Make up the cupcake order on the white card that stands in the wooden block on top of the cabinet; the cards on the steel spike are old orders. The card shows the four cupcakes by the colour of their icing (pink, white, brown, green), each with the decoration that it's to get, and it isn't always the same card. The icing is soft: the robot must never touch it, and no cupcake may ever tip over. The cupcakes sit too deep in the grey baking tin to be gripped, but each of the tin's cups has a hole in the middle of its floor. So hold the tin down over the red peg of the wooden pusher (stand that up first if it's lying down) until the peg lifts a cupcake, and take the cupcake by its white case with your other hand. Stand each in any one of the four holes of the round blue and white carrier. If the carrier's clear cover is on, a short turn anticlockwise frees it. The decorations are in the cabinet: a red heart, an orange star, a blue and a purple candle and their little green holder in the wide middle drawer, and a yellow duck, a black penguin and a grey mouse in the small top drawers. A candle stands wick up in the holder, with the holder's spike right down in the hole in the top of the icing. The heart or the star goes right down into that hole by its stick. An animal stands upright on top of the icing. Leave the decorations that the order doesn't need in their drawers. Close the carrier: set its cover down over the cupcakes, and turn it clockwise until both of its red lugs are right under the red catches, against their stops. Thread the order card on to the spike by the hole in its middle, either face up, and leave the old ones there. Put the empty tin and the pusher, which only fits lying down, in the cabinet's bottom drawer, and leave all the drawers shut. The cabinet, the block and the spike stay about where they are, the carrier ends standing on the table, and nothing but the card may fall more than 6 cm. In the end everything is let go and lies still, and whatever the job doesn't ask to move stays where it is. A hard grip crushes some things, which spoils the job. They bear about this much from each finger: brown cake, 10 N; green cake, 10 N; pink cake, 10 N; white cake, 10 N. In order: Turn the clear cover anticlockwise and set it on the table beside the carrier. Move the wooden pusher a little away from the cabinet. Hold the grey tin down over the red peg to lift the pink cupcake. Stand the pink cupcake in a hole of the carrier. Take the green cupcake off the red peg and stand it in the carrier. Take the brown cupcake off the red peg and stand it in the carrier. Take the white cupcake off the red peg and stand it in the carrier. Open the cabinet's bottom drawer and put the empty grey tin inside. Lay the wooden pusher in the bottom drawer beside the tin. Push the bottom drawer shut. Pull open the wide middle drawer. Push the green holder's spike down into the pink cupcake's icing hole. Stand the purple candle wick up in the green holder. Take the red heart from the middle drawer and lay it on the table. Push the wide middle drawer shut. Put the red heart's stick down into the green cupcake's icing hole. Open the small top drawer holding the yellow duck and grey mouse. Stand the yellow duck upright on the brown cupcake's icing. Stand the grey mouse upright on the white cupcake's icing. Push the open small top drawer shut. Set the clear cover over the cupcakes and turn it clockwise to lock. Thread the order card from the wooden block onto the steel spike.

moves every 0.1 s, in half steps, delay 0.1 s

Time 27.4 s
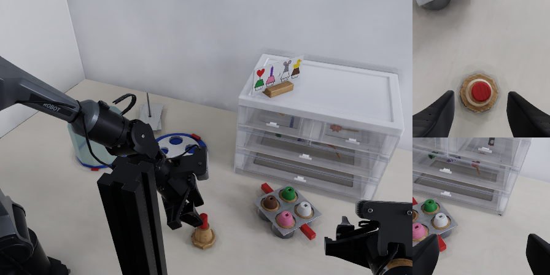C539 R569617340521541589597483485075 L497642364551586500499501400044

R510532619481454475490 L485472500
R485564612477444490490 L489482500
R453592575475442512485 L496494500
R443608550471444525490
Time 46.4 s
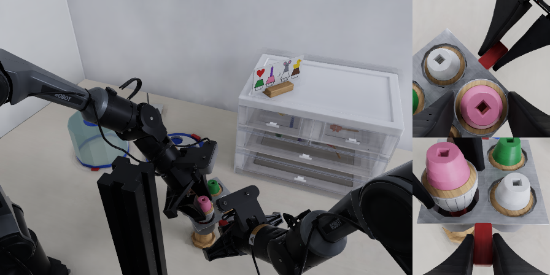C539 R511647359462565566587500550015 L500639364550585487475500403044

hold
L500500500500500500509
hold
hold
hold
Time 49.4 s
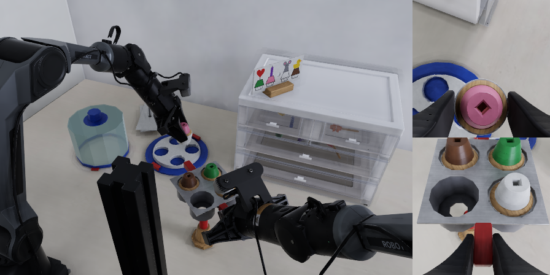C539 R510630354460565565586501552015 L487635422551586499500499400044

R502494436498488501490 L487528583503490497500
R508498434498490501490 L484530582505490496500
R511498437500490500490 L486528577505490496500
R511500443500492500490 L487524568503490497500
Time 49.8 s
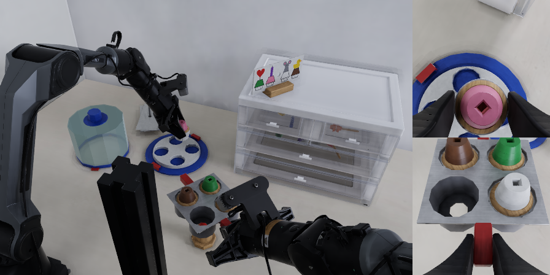C539 R511630344457566562583502556015 L485642434551586502505499400044

R506500461500494500490 L491512551504492498500
R507500465 L493510540504494498500
R508500466503496501490 L492508534
R508500466503496501490 L491510530
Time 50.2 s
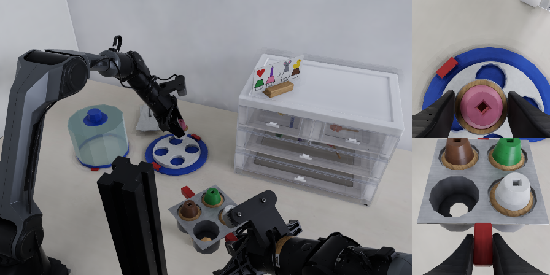C539 R513630337455566560581502558015 L484647441551586503508499400044

R506500472502496499490 L488508529
R505500476 L489504526
R502498484 L494498522
R502498484 L494498518
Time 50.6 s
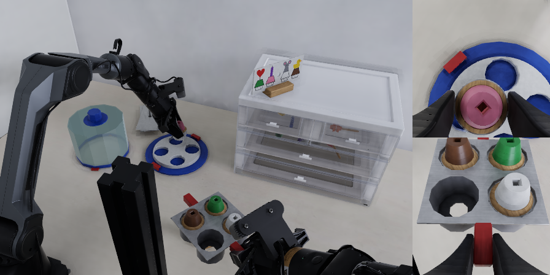C539 R514631333455566559580501560015 L482650444551586504509499400044

R502500484504498500490 L495502515503498497500
R503500481 L493504516
R501500487 L493502516
R497496493 L495498513
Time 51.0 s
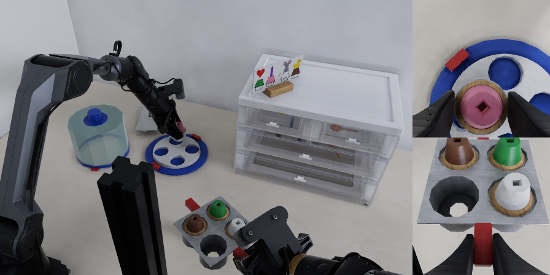C539 R516632331454566559580500561015 L482651444551586503509499400044

R496496495 L496496512
R497496497 L496494512
R497498497 L497494510
L497494510
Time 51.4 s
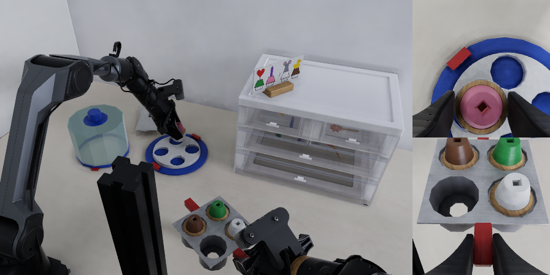C539 R515631331454565560579501561015 L482652445551586504509499400044

L497494510
L497494510
L499496507
L500496504
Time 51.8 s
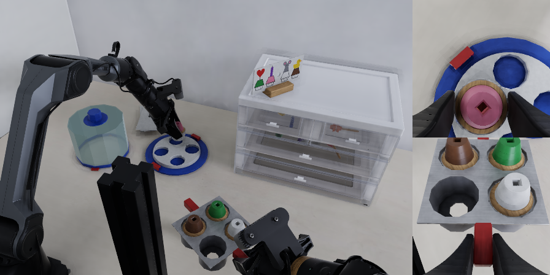C539 R515631331453565560579501561015 L481652445552585505510500400044

L502496504
hold
hold
hold
hold
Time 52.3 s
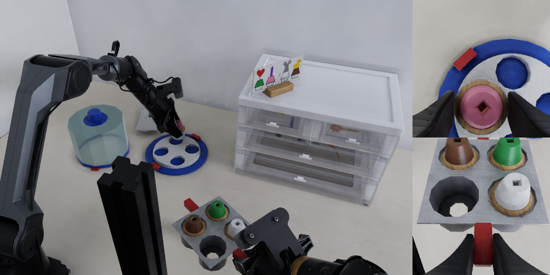C539 R515631331453565560579501561015 L481651446552585505510500400044

hold
R500500500500500500490 L496506502
L493510505
L493510505
L492512506
L492512506
L495508504
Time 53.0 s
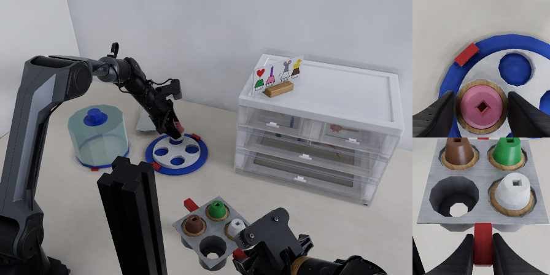C539 R515631331453565560579501561015 L480653447552585505510500400044

L495506504
L497504503
L497504503
L499502503
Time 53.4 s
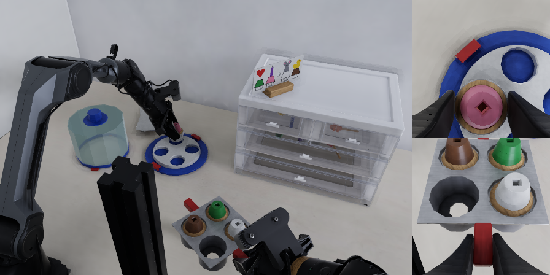C539 R515631331453565560579501561015 L479654447552585505510500400044

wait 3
L500504500
L500506500
L500508500
L499510498
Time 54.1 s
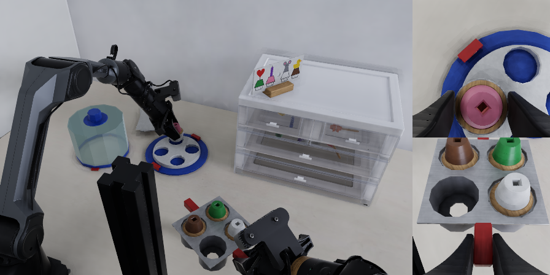C539 R515631331453565560579501561015 L479654448552585506510501400044

L499512498
L498514496
L498516496
L498516494
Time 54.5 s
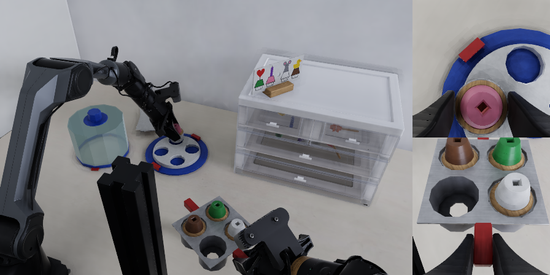C539 R515631331453565560579501561015 L480655448552585506510501400044

L497516493
L497518493
L497518493
L494516492
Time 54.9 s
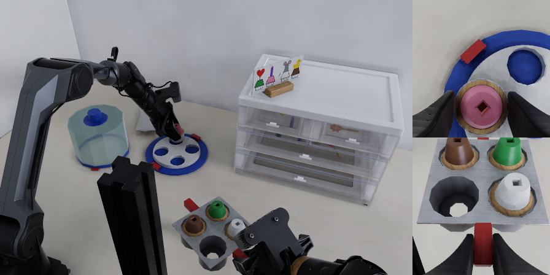C539 R515631331453565560579501561015 L480655448553585507509502400044

L494516492
L494516492
L494516492
L500500500500500500500
hold
L499500498
hold
L504484494
L508468488498500501500
L511460485
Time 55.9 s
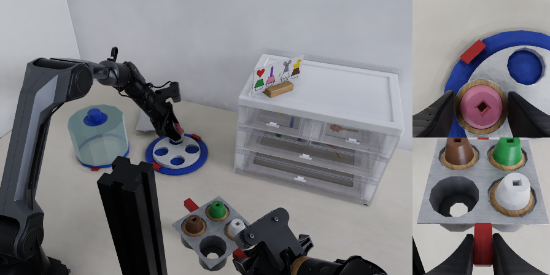C539 R515631331453565560579501561015 L480655448553585507510502401044

L511450485499500503500
L512460487
L509474485
L504488490
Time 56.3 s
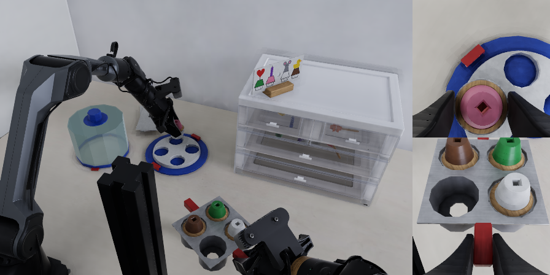C539 R515631331453565560579501561015 L480652448552585508512502401044

L501494493
L501496493
L502496495
L502498495
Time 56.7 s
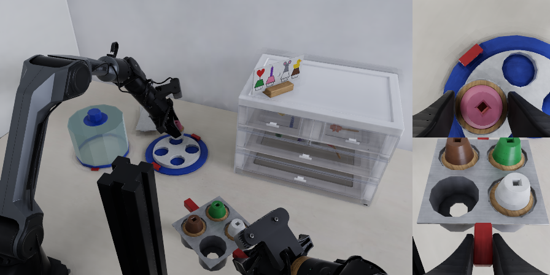C539 R515631331453565560579501561015 L480652447552585507512501401044

L503496497
L503494497
L503492497
L503490497
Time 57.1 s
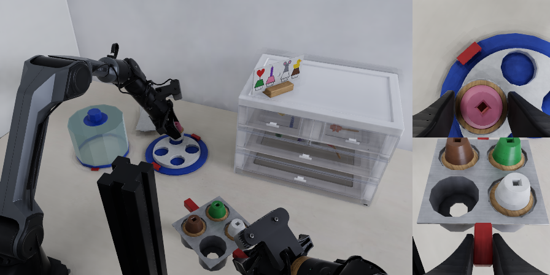C539 R515631331453565560579501561015 L480653447551586507511501401044

L503490497
L504490498
L502492499
L502492499
L502492499
L502492499
L502494499
L501494502
hold
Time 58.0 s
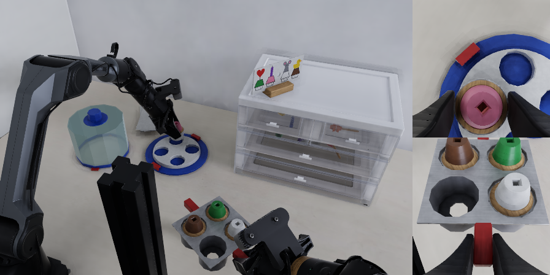C539 R515631331453565560579501561015 L480652447552585506511501401044

hold
hold
hold
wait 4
L497506499
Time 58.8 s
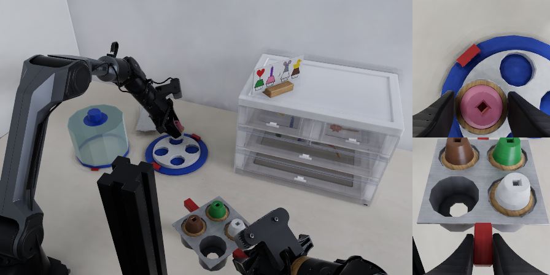C539 R515631331453565560579501561015 L480652447552585506510501401044

L496512500
L496514500
L496516500
L496520500498498501500
L495520498
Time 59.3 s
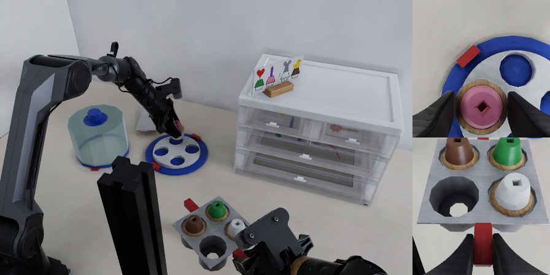C539 R515631331453565560579501561015 L480652447552585506509502400044

L495520498
L495518498
L495518498
L495518498
L495518498
L497516497
L497510499
